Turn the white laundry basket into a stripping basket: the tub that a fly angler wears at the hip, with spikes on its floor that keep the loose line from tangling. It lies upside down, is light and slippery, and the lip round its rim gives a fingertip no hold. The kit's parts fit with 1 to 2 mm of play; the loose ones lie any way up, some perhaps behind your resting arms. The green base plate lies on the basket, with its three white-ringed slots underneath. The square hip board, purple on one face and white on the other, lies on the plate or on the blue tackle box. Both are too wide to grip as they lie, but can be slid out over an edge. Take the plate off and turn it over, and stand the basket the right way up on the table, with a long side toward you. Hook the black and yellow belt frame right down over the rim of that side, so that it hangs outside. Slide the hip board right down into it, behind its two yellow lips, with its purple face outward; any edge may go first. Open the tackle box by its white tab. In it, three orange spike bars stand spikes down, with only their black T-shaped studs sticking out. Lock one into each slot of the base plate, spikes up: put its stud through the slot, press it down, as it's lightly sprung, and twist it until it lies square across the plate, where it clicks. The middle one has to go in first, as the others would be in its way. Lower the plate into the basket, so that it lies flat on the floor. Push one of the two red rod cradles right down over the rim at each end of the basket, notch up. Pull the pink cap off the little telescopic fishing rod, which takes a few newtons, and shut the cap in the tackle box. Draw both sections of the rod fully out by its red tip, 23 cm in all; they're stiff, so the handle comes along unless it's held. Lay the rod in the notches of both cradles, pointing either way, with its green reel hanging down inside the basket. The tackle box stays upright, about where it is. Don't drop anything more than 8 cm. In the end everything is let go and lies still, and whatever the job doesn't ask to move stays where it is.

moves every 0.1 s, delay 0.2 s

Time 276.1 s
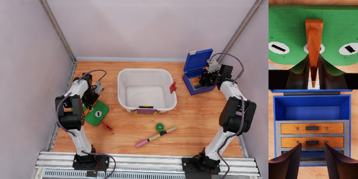C559 R617725399482567572597500524044 L425739356499600497585500448014

R498517492 L501503508505500499490
R497518491 L501503508505500499490
R500500500500500500500 L501503508505500499490
L501503508505500499490
R501500499 L501503508505500499490
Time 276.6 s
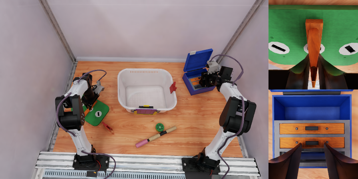C559 R617726399481565574597500525044 L425739356499600497585500448014

L501503508505500499490
L501503508505500499490
R501500499500500500460 L500501506504500499525
R501500499500500500460 L500499504502500500525
R500500499500500500470 L500486504502500500523
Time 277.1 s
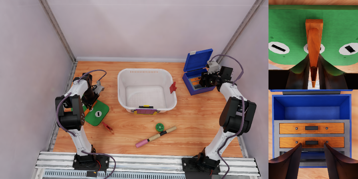C559 R617726399481565574597500525038 L425739356499600497585500448014

R500500500500500500476 L501472502
R500488499500500500476 L501454503
R501476499500500500476 L501439504503500499500
R500462499 L505437503506501498500
R500451499 L510440498507501496500
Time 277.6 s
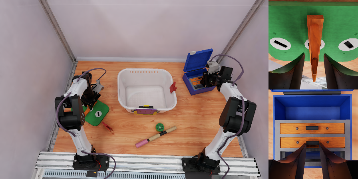C559 R617725399481565573597500525025 L425735356498600496585499448037

R497445497 L518452494509503492500
R495440495501500501490 L525461494511504489500
R485440490500499505490 L528469497512505487500
R474443485498499510490 L529474499512505487500
R467453481496498513490 L528480499511506488500
